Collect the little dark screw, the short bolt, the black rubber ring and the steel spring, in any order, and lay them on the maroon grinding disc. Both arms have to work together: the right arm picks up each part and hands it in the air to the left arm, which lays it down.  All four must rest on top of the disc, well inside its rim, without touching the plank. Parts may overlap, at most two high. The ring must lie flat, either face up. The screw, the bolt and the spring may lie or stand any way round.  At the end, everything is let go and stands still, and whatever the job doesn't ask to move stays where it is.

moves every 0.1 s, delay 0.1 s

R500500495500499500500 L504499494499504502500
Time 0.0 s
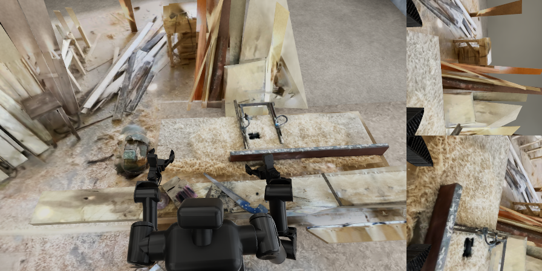C555 R566807412474561575595501532106e578794291 L429801435512526596599498488105e423800292

R501500490501497500500 L507498488498508503500
R502499483501496500484 L511496479498513505480e461493487
R504500478501495500484 L514496474497516507480e453489484
R503499477501495500472 L515498472497517509464
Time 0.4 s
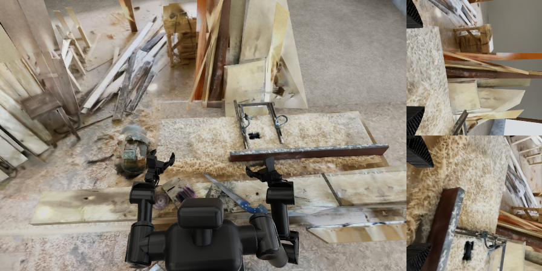C555 R565806407470560574593501536100e579793286 L432800429524529593597502474098e414798289

R505500477501495500479 L517497472497517508473
R503499477501495500487 L516498471497517508465
R505500476500495500495 L515497471497517508475
R503499476501495501500 L514498472497517508465
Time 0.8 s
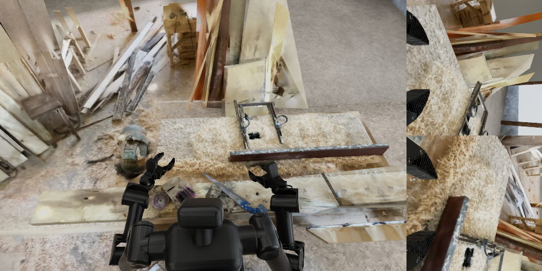C555 R566806397463558572589502545075e581790274 L440799416544538581585512448054e398792284

R505499477501495500500 L514498472497517507475
R504501476501495500500 L514499472497517507484
R504500477501495500500 L515499472497517508494
R503501476500495501500 L515500472497517508500
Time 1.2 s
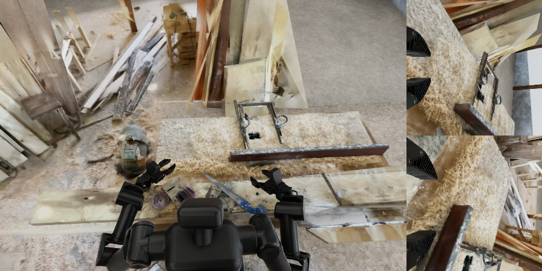C555 R566805388457556570586501552075e581787264 L445798404558546567568517428030e387784283

R503501477501495501500 L516500472497517507500
R504503477501495500500e501486474 L516501472496517507500
R504504476500495500500e502484474 L516501471496518508500
R505506476500495500500 L516501472497518508500
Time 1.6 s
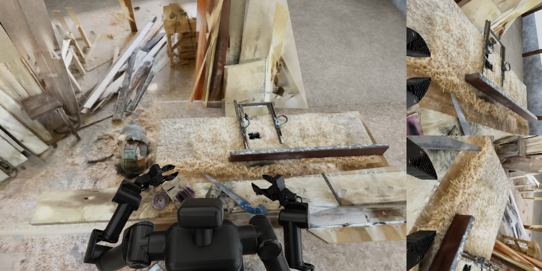C555 R566805380451555568581501558075e580783256 L450799394567555550549519415029e379777285

R505507477501495500500 L516502472498517507500
R504506485 L510501483499510504500
R503507488499498500500 L508501486498509504500
R502507488500497501500e504489488 L509502483498511505500
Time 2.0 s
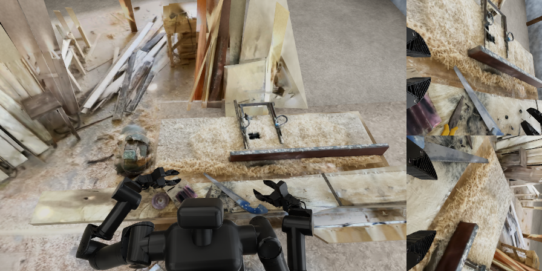C555 R567806373447554565578500563075e580779249 L455799385571562535529519406029e373771287

R503509487500498501500e504487487 L509502483499511505500
R504508491 L506501490499506503500
R502507495500499500500 L505501492499505502500
R501507497500498500500 L505501491499506503500
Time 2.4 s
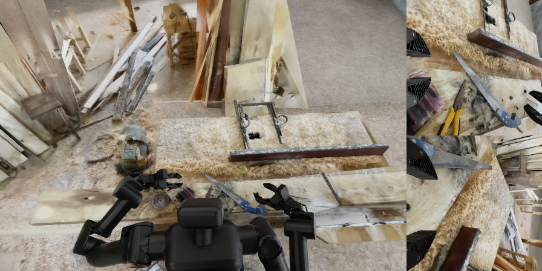C555 R567809369445553564576500565075e580776246 L458800379571566525516519403029e371768291

R501508497 L504501491499506503500
R500506497500498500500 L504501493500505502500
R500506497e507493498 L504501494500504502500
R500507497e508492498 L504501493499504502500
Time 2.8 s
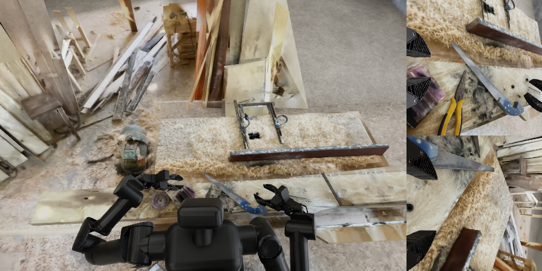C555 R567811369443553563574500567075e581775245 L460800376570568520509518402029e371766292

R500507497500499500500 L503501493499504502500
R500505498 L502501495500503501500
R500503498 L502501497
R500502499 L501501498
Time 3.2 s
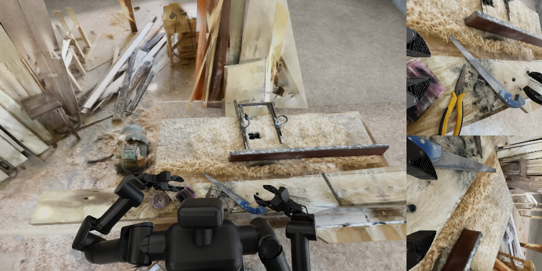C555 R568813368443552563574499568075e582774245 L461800374570570516505518402029e370765293

hold
hold
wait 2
R501510502500499500460
R503518505500499500460
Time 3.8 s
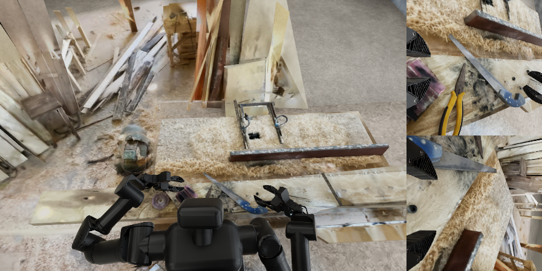C555 R568813368442552563573499568071e582774245 L461801373570570516504518402029e370765293

R502514504499500500462
R501511503500500500481
R501511503500500500492
R501512503
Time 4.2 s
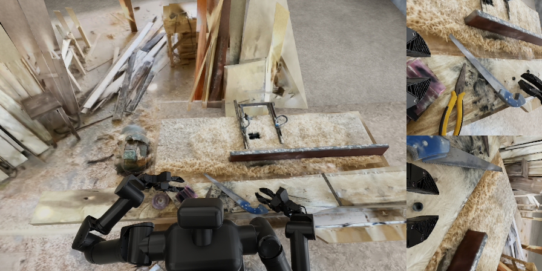C555 R568819369442553562573500569031e583775247 L461801373570570516504518402029e370765293

R501509503
R501506503
R501506502
R500506502
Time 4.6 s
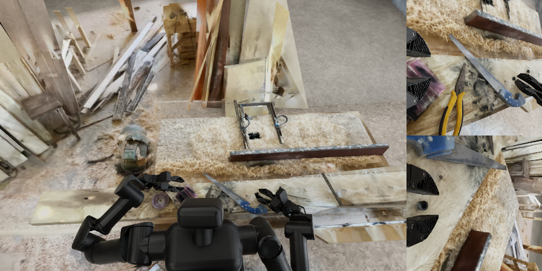C555 R569823370442553562573500569029e583776248 L461801373570570516504518402029e370765293

R500507501e504498501
R500506501e504498501
R501505499500500500470
R501502500500500500470
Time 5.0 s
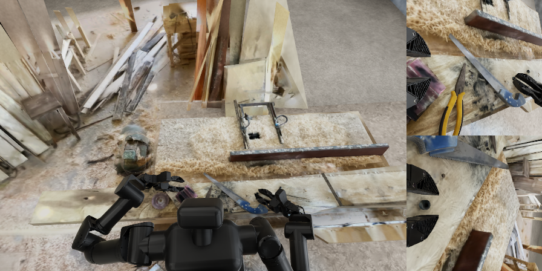C555 R568825370442552562573500569025e583776248 L461801373570570516504518402029e370765293

R501501500500500500480
R500501500500500500486
R500501500500500500486
R500501500499500500486
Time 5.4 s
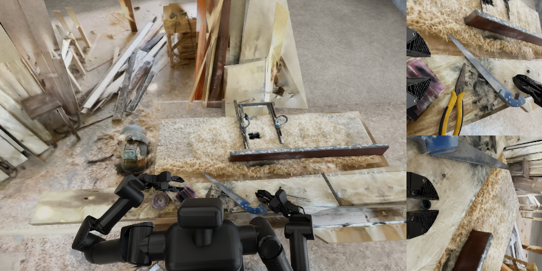C555 R569825370442552562573500569014e583776248 L461801373570570516504518402029e370765293

hold
hold
hold
hold
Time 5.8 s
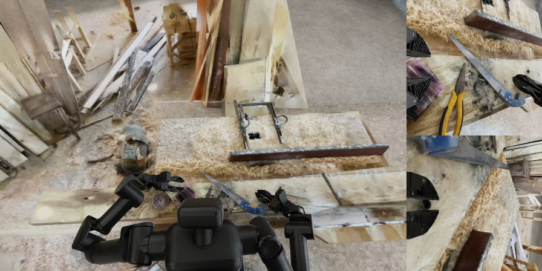C555 R569825370442553562573500569014e584775248 L461801373570570516504518402029e370766293

R499489500 L502501500
R497477500 L504501501
R486470501502496498490 L505501501
R476472501502492497490 L506501501
R473474501502491497490 L506501501
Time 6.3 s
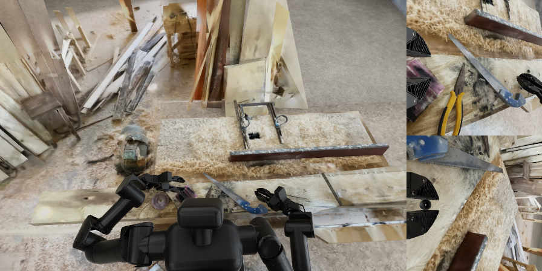C555 R565818370441554560571499571014e585774248 L462801373570570516504518402029e371766294

R470479502502490497490 L507501501
R465484502502489496490 L507501501
R464486502502489496490 L507501500
R463487502502489497490 L506501501
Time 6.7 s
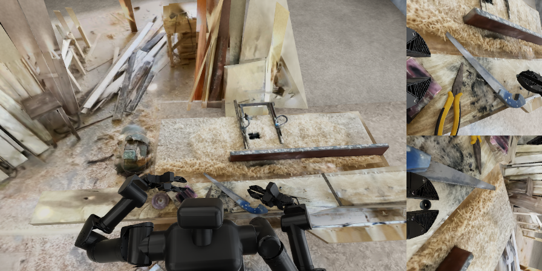C555 R553811371436556552560495579014e590773252 L465802373570570516504518402029e372768295

R462489502502489497490 L506501501
R463490502502489497490 L506501501
R463491502502489497490 L507501501
R462492502502488496490 L507501501
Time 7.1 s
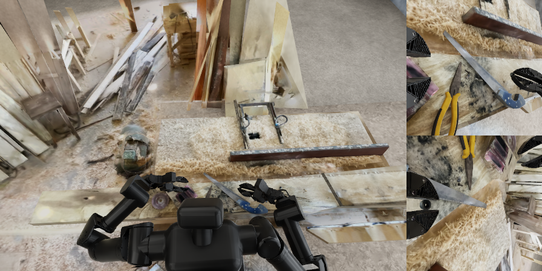C555 R537808372431559542547491588014e597773262 L467803374570570516504518402029e373769297

R462492502502488497490 L507501501
R462492502502489497490 L506501501
R461493501502489497490 L507501501
R461493501502488497490 L506501501
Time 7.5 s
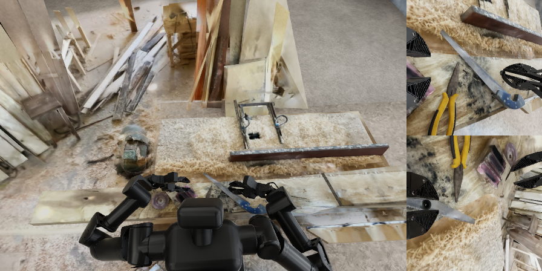C555 R525807373429562533534489593014e602774273 L469804374570570516504518402029e374770298

R462494501502489497490 L507500501
R462494502502489496490 L507501501
R462494501502489497490 L507501501
R462494501503488497490 L506501500
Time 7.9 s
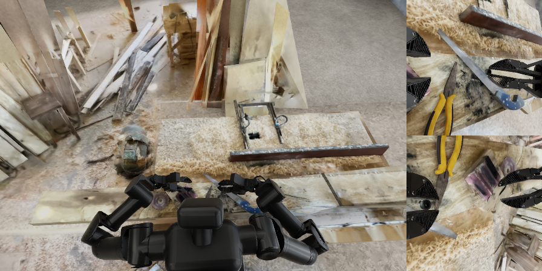C555 R510806374428566524519486597014e603775290 L472804374570570516504518402029e376772299

R463496501502488497490 L506501501
R466496501501490497490 L506501501
R477496501501494498490 L504500501
R480497500501495499490 L503500501
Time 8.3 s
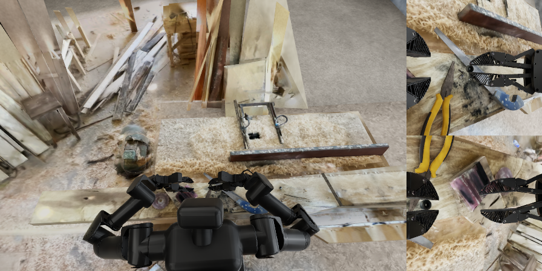C555 R497806374429569515505484599014e599777306 L474805374570570516504518402029e377773300

R481498499501495499490 L503500501
R481498499501495500490 L503500501
R485498499500497500490 L503500501
R488498499500497500490 L502500501
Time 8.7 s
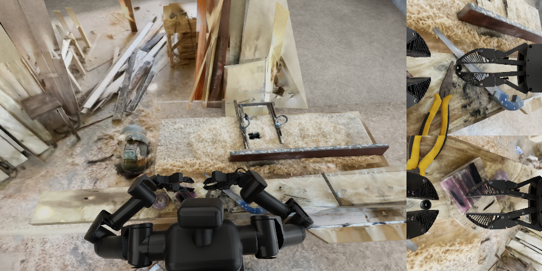C555 R491806375430570512499483599014e596778313 L475805374570570516504518402029e377773301

R489497499 L502500501
R491498500
R491498499500498500490 L502500501
R492498500
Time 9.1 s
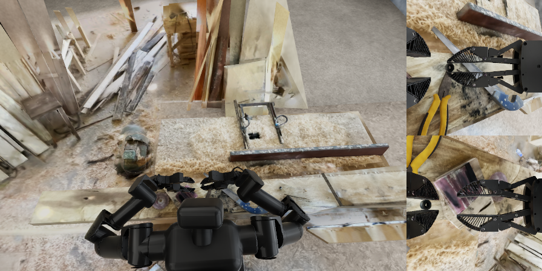C555 R487806375430571510497483599014e593779317 L475806374570570516504518402029e378773301

R491498500501498500490
R494498499
R497498499
R499498500
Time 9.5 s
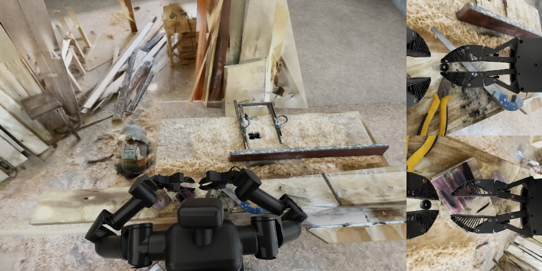C555 R485806375430571509495482598014e592779318 L476806374570570516504518402029e378774301

R499498499
R499498499
R499498499
R499498499
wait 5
L508505501
L513509502
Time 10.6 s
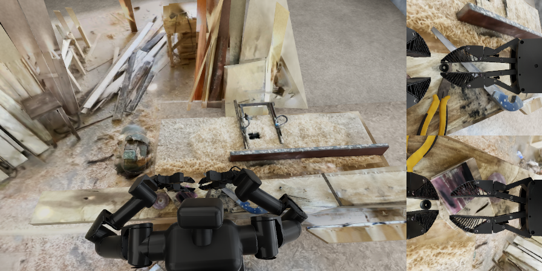C555 R485805375430570509495482598014e592779318 L476806375570570516505518402029e379774302

L515509500
L511507501
L509506500
L505504500
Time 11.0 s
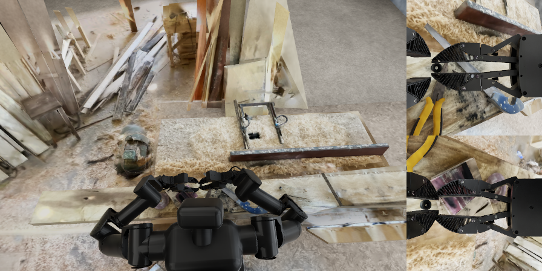C555 R485805375430570509495482598014e592779318 L481809375570570516505518402029e382777304

L505503500499500501493
L505504501499500501493
L507504500500501500495
L506505500
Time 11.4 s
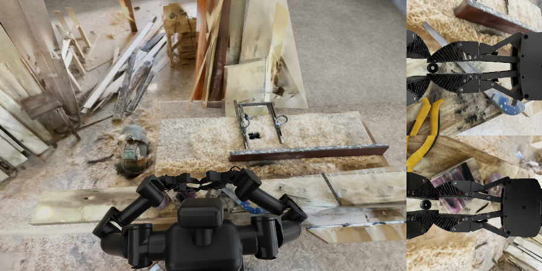C555 R485805375430570509495482598014e592779318 L483811375569570516504517402024e383778306

L505504501
L503502501500500500476
L501500500500500500476
L500500500500500500484
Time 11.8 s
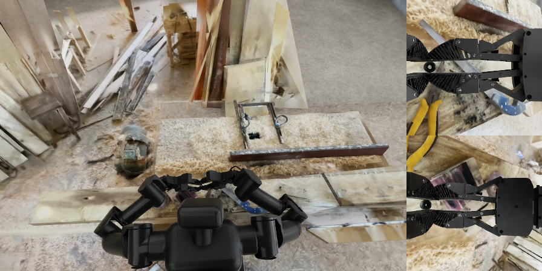C555 R485805375430570509495482598014e592779318 L485812375569570515504517402014e384778306

L500500500500500500486
L500500500500500500486
L500500500500500500486
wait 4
R500500500500500500516
R500499500500500500516
R507499500499496499524 L488498498500500501490
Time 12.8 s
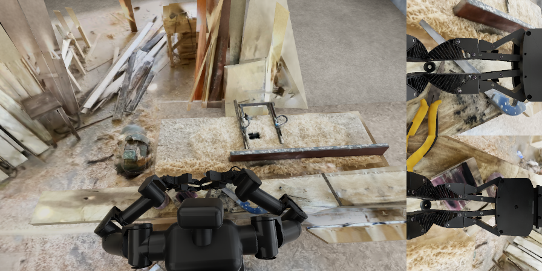C555 R485805374430570509495482598020e592778318 L485812375569570515504517402014e384778306

R514500502499493498516 L476496497499500502490
R520501507500492496509 L467495495498499506490
R521501506499490496500 L465496494497499509490
R520501506499489496500 L466495493496500510490
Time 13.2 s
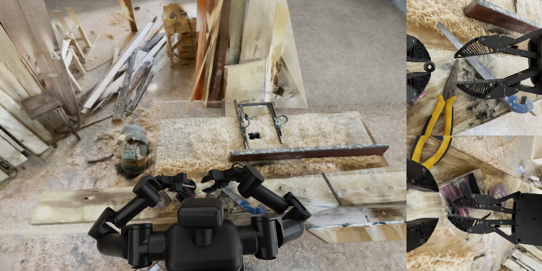C555 R489805373431572498482485597039e595775320 L475811374565575514504515401014e379774304

R520504506499489496500 L465496494497500510490
R519506504499489497500 L464496493497499510490
R519507504499490497500 L465497492497499510490
R517508503499489496500 L466498493497499509490
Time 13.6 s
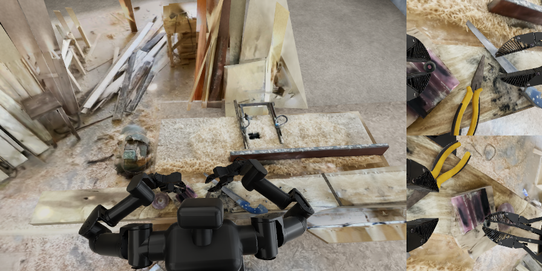C555 R496806373435575485465489593039e598771323 L460810372553584511503511401015e372765304

R516510503499489496500 L465500493496499510490
R515511503499489496500 L464501492496499510490
R512513502499489496500 L465503491497500510490
R509514502499489497500 L466506491497500510490
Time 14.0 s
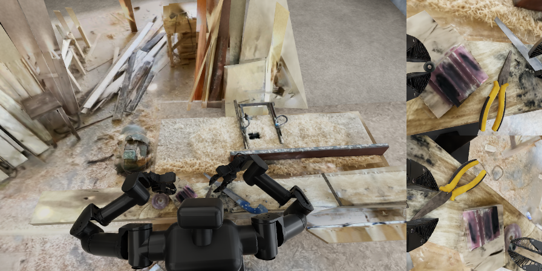C555 R503811372444578471447493584039e596769326 L443811369539592507504506400014e367756303

R507514502499490497500 L470506492497500509490
R505510503499494498500 L481504494497500506490
R502508503499495498500e498492511 L486507496498500505490
R502508502499495498500e498491512 L487511496498499505490
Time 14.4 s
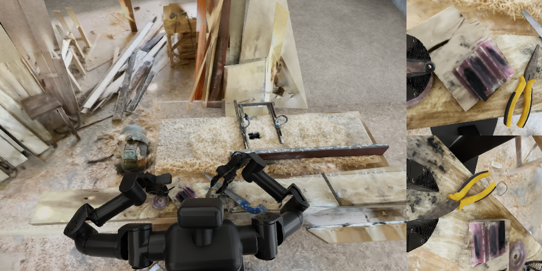C555 R505815371450578463437497578039e594769330 L434813367529596504503503400015e365751302

R503508503500495498500 L488512495497499504490
R503507502500496498500 L491509496498500504490
R501506502500497499500 L492507497499500503490
R501505503500497499500 L494506497499500502490
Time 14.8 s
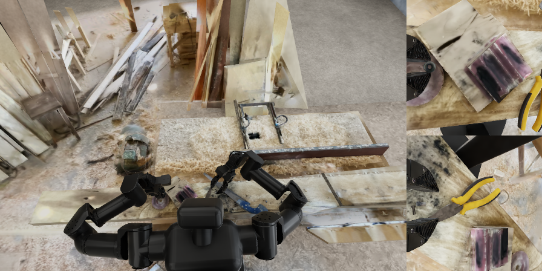C555 R506818371454579459432499574039e593767333 L431817366524597503504502400015e365751302

R501504502e500491509 L494506498498500502490
R500504502500498499500e501489509 L494506498498500502490
R504505503501497498500 L495505498499500502490
R502504503 L496504498
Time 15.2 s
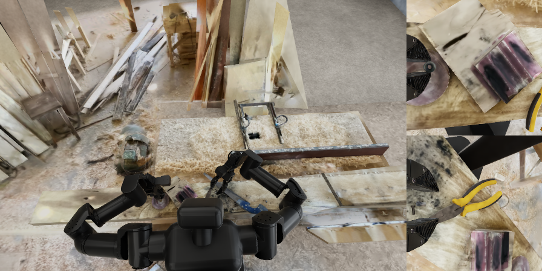C555 R506819371456579457430500571039e592766335 L428819365522598501504500400015e364751302

R500502502 L497502498
R500501502 L499501499
R500500502
R500500502
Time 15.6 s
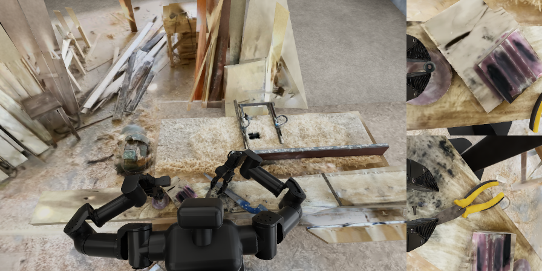C555 R506820372457579457429500570039e592765335 L428820365521598501504500400015e364751301

R500500502
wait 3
R501505501500502500483 L497506500
R501508500500503500483 L495510500
R502510498499504499487 L494510499
R502508498499503499495 L496508500
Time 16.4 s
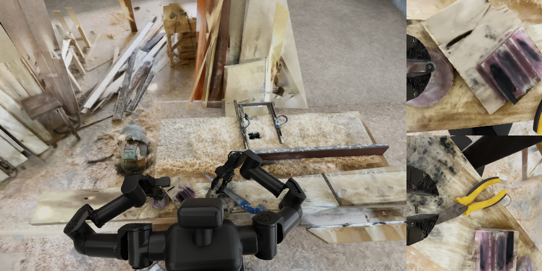C555 R506822372456580459431499572025e592766335 L427822365521598501504500400015e364751301

R501505498 L497505500
R501506499e504495501 L499505500
R501507499e503495502 L499506500
R503507500 L500507500
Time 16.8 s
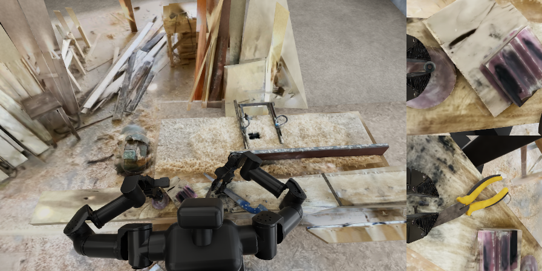C555 R506824372456580459432500573022e593765335 L426825365521598501504500400015e364751300

R502507500 L500507499
R501505500500500500477 L501504499500500501515
R500502499500500500477 L500502499500500501515
R500500499500500500485 L502500500500500500513
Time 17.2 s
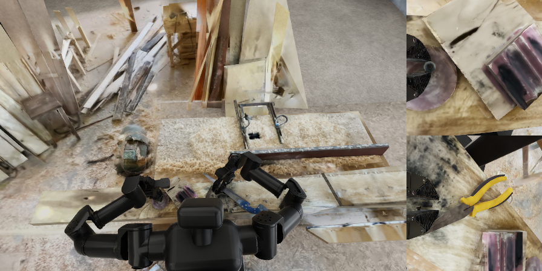C555 R506826372456580459432500574011e593765335 L425827365520598501505500400019e365752300

R500500499500500500493 L501499500500500500505
R500500499500500500493
R500500499500500501493
hold
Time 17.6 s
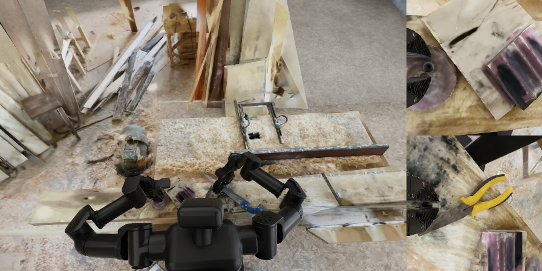C555 R506826372456580459432500573008e593765335 L425827365520598501505500400028e365752300

hold
hold
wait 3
R498496499 L501489500
R497491498 L503478500500500499500
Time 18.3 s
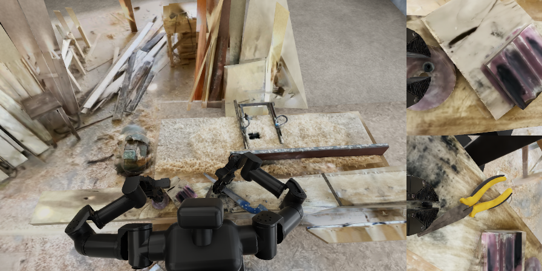C555 R506826372455579459432500574008e593765335 L426826365520598500505499400028e365752300

R497479498 L514466506503501493500
R498470500 L524461508505501489500
R496470503502506501493 L529469510506501489496
R494476503503511503493 L532480510505501490500
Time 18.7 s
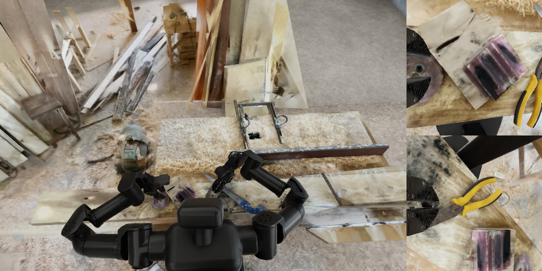C555 R505818371454579460434500575008e595763335 L433813366530595503504502400027e364750300

R496481501502511503493 L531487508504501491500
R493485499502511503493 L532491507504501491500
R490485501502513504493 L535495508503501490500
R490486499502511503493 L533497507503501491500
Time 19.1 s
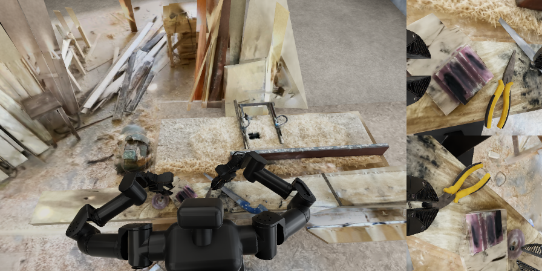C555 R502810373444578472448494585007e600760331 L446808369542590508503508400024e366755302

R488489500502511503493 L532499507503500491500
R484490500502513504493 L535500507503500490500
R485492500502512503493 L533501506503501491500
R484494499502511503493 L533503506503501491500
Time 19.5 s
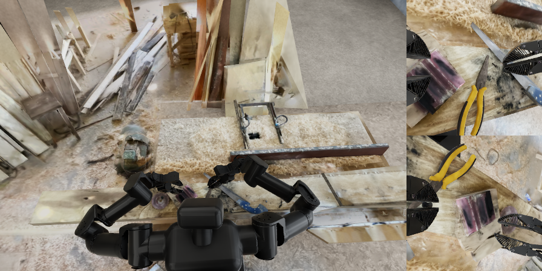C555 R497806374437576485465489593007e602760327 L459808372553584512503512401024e371764304

R482496499502512504493 L533505506503501491500
R483497498501510504493 L531505505502501491500
R489498497501505502493 L518504503501500495500
R490499498501505502493 L514504502500500497500
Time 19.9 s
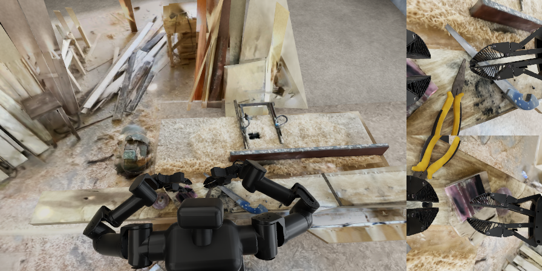C555 R491805375432573498481485597007e602763325 L472809374564576514503516401024e377771305

R489500499501506502493 L516503503501500496500
R489500497500504502493 L516502503501500496500
R491499498500503501493 L512503502
R493500498500503501493 L510503502501500498500
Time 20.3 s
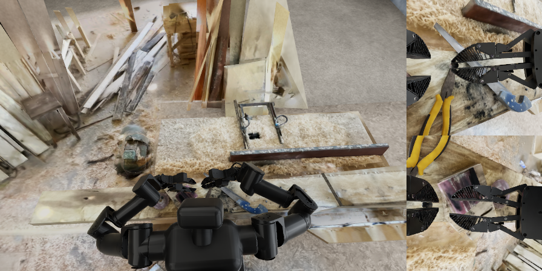C555 R488805375431572504488484598007e601765325 L477810374566573514503516401024e379774305

R493499498501502501493 L508502502
R494500498500502501493 L507502501500500498500
R494499499500502501493 L507502501
R494499498500502501493 L507502502500500498500
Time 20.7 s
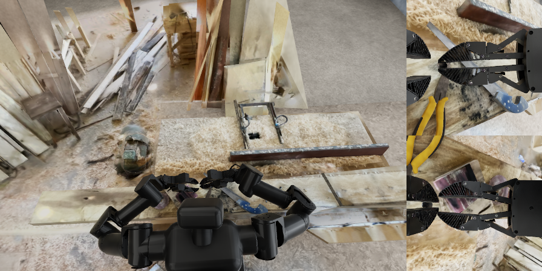C555 R486805375430571507492483598007e599767325 L481810375568572515503517402024e381776306

R494499498501502501493 L507502501
R496499498 L504501501
R498499498
hold
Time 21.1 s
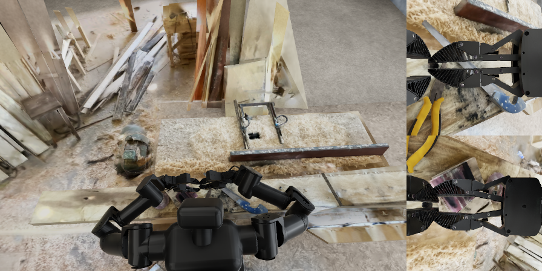C555 R485805375430571509495482598007e598768324 L483811375569571515503517402024e382777306

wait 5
L501500501500499499491
L503500501500499499491
L502500500500500500477
L501500500500500500481
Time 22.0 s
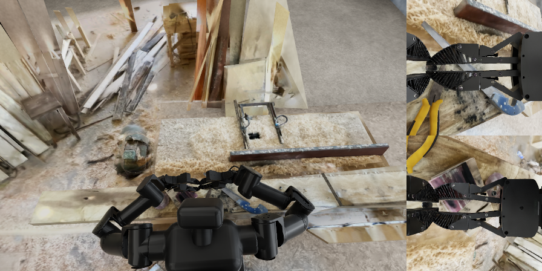C555 R485805375430571509495482598007e598768324 L483811375570570515504517402014e383777306

L500500500500500500489
L500500500500500500493
L500500500500500500493
L500500500500500500493
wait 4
R500500500499500500516
R501500500499500500516
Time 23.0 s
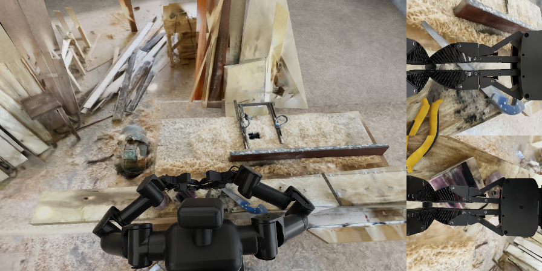C555 R485805375430571509495482598009e599768324 L483811375569570515504517402007e382777306

R506500501499503500513 L492498499
R511499503499507500505 L485497498
R516500503498513499500 L474497495499500503493
R518500503497517499500 L468496491497500505493
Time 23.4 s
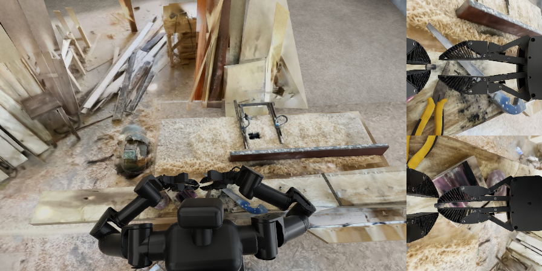C555 R489805375432571515505485599022e599770321 L478810374568571515504517401007e379774304

R517500501497518500500 L466496490497499506493
R516501501497518501500 L466497489497499506493
R516502501496518500500 L467498487497500506493
R516503502496518500500 L466499488497500506493
